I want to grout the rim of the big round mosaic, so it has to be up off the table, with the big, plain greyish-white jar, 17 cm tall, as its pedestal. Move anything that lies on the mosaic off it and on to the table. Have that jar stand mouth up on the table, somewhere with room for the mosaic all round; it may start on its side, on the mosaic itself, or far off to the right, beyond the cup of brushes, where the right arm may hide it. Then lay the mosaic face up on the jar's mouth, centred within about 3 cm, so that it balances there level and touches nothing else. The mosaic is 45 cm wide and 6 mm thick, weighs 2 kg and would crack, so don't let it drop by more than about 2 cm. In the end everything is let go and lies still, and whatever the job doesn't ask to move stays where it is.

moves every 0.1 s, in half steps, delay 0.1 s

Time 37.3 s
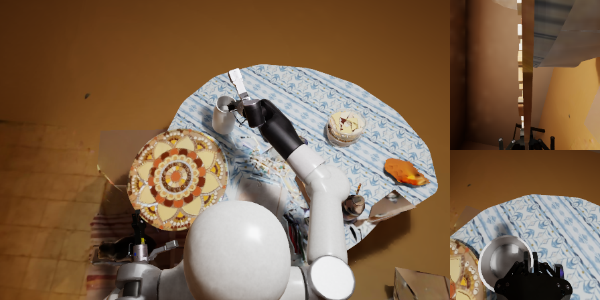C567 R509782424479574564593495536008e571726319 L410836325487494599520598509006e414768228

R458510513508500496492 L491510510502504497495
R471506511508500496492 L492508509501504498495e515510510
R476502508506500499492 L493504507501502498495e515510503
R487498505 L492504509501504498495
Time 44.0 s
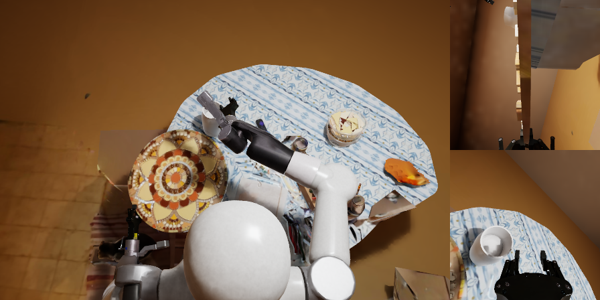C567 R502765413492551585571443541039e576723318 L405838331500490599523597510006e417772239

R517486478521482473500e536490493
R516500472518480473500
R515500474521480473500
R515508474520478477500
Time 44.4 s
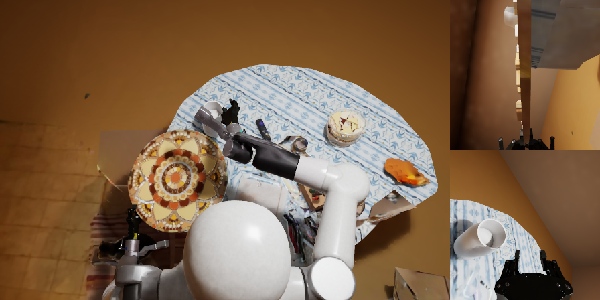C567 R504761408488538592552424539039e583720317 L405838331500490599523597510006e417772239

R512514475519476479500
R517524475517476478500
R512528475519474479500
R512538475518472481500
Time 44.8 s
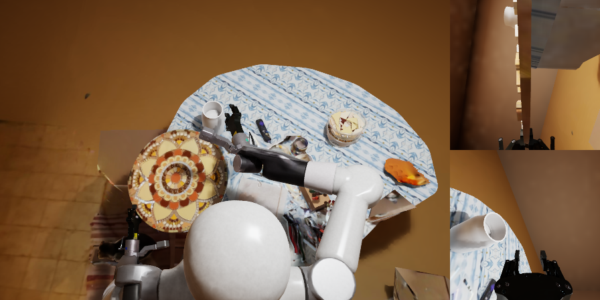C567 R504763403476526593533412534039e590717315 L405838331500490599523597510006e417772239

R513544473515470481500
R515550474514470483500
R514552476516472484500
R513556477516472484500
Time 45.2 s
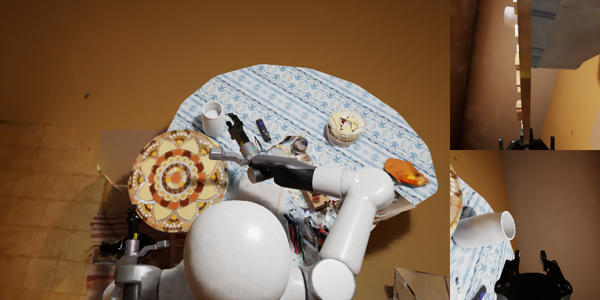C567 R505770397457518588515405527039e595715313 L405838331500490599523597510006e417772239

R513556477514470483500
R516556477514470483500
R515554478515470486500e515524488
R513554477515470486500e513534487
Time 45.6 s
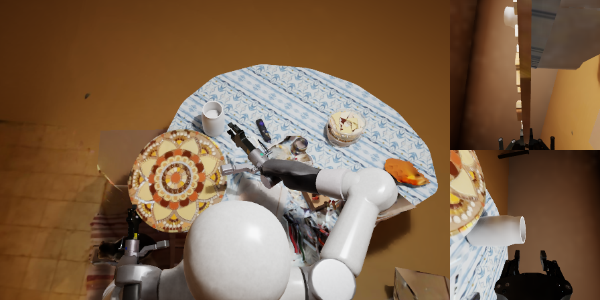C567 R505779392438513577500401516039e597716312 L405838331500490599523597510006e417772239

R517560478513472485500
R513558477515472486500
R510556478516472484500
R505566475516470484500e492546494
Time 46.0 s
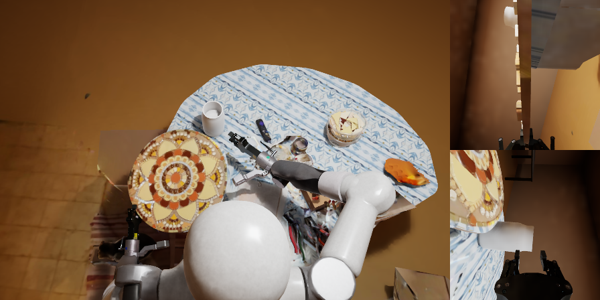C567 R506787388425512565489401505039e597720311 L405838331500490599523597510006e417772239

R503570478515472486500e491558492
R508554488507486493500
R500544493502494497500
R495540497501496498500
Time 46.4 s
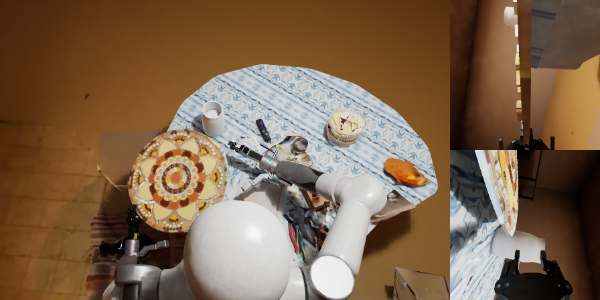C567 R506799383415513551480402492039e595729310 L405838331500490599523597510006e417772239

R494542494
R494536494501498498500e492536490
R496530495e495532489
R501524498500500500500
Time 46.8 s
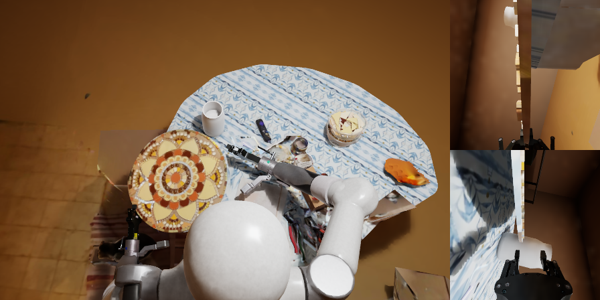C567 R505805383414514549479403490039e592734310 L405838331500490599523597510006e417772239

R499520497
R498518496
R498520496501498498500
R498520496
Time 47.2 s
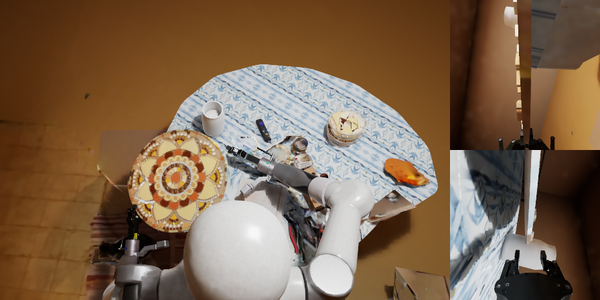C567 R505808383413513548479403490039e590737310 L405838331500490599523597510006e417772239

R499516497
R502510497
R502506497
R502506497
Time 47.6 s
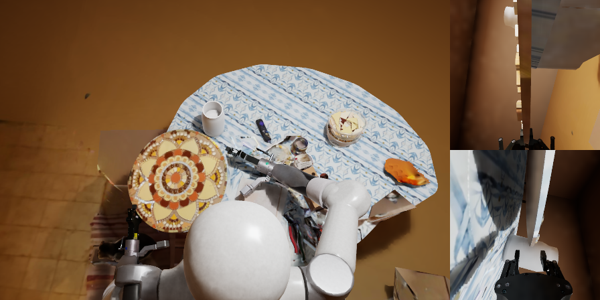C567 R504810382413514547479403489039e588739310 L405838331500490599523597510006e417772239

R504506498
R503504499
R501504498
R501504498
R501504498
R501504498
R501504498
R501504498
R501504498
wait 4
R483502500
R468504500
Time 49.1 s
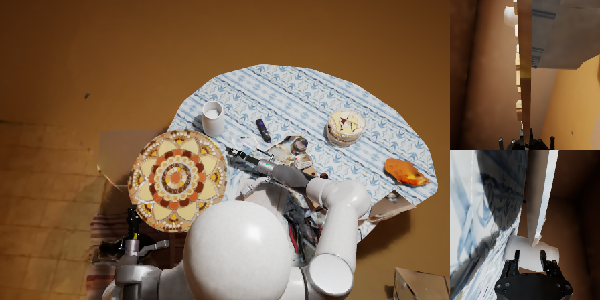C567 R504811382413514548479403489039e588739309 L405838331500490599523597510006e417772239

R464502500498500499500
R480500501
R482496502
R481496504
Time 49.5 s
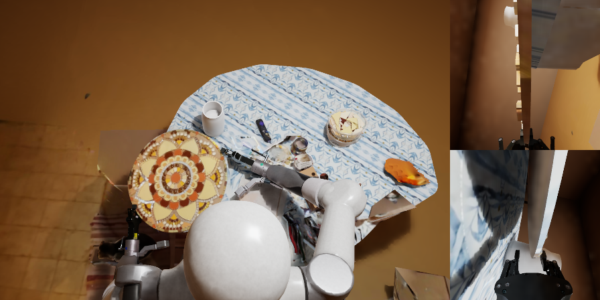C567 R499812382413515548477403490039e585740310 L405838331500490599523597510006e417772239

R481496504
R486500503
R486500503
R484500502499500497500
